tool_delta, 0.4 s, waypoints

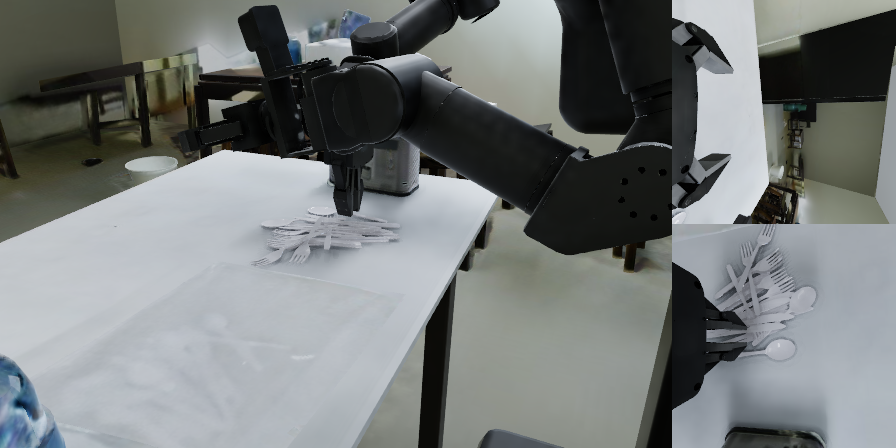R 22 354 978, 0 100 0, 47 0 88, 20. L -172 191 802, -78 30 56, 58 -1 81, 107. Camera 392, 0 37 93, 100 0 0

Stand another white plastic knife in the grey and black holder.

R528500481500501501501
